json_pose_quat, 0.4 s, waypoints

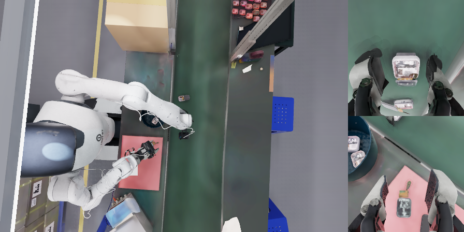R 365 -52 130, 64 50 -58, 62 -79 0, 55. L 527 116 9, 1 1 -100, -100 -8 -1, 57. Camera 480 83 1281, 0 5 -100, 100 7 0
{"right": {"position": [0.365, -0.052, 0.130], "rotation": [0.150, -0.841, -0.290, -0.431], "gripper": 0.055}, "left": {"position": [0.527, 0.116, 0.009], "rotation": [0.005, -0.736, 0.677, 0.001], "gripper": 0.057}}

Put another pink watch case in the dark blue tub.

{"right": {"gripper": 0.056}, "left": {"position": [0.526, 0.115, 0.006], "rotation": [0.001, -0.737, 0.676, 0.000], "gripper": 0.000}}
